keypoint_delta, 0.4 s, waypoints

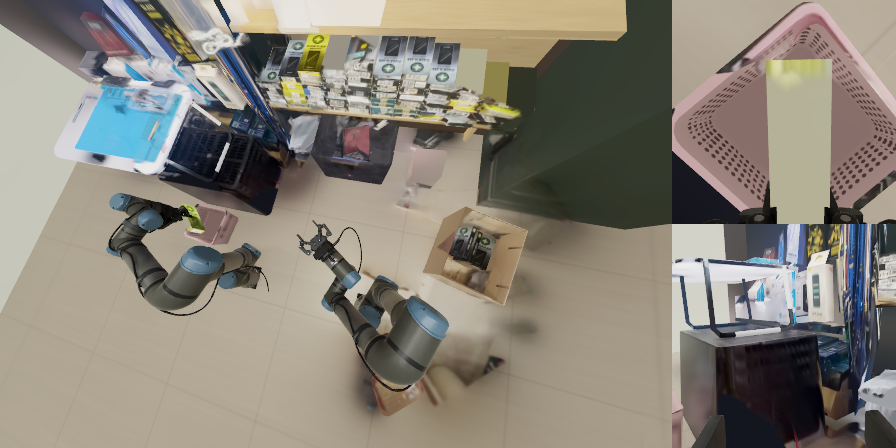R -246 798 155, -67 0 74, 74 0 67, 88. L -977 919 254, 0 100 0, -85 0 -53, 27. Camera 1184, -13 97 20, 99 13 0

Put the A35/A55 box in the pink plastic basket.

R500500500504500503497498497 L500510500523500515477500485
